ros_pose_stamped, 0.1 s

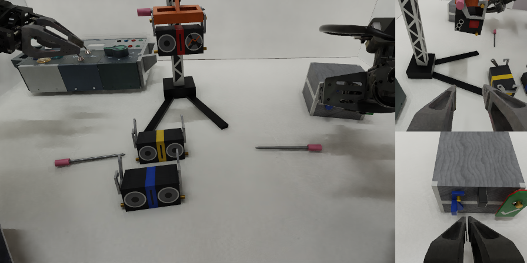R 308 -288 69, 80 -13 -59, -15 -99 2, 0. L 332 233 177, 15 -92 -36, -99 -16 0, 29. Camera -108 0 315, 79 2 -61, 1 -100 -2
right_pose: {position: {x: 0.3083, y: -0.2883, z: 0.0689}, orientation: {x: 0.888, y: -0.064, z: 0.453, w: 0.042}}
right_gripper: {position: 0.0000}
left_pose: {position: {x: 0.3322, y: 0.2329, z: 0.1769}, orientation: {x: 0.629, y: -0.535, z: 0.432, w: 0.364}}
left_gripper: {position: 0.0289}

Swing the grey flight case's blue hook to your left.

right_pose: {position: {x: 0.3113, y: -0.2875, z: 0.0677}, orientation: {x: 0.885, y: -0.075, z: 0.457, w: 0.047}}
left_pose: {position: {x: 0.3321, y: 0.2328, z: 0.1768}, orientation: {x: 0.629, y: -0.535, z: 0.432, w: 0.364}}
left_gripper: {position: 0.0297}
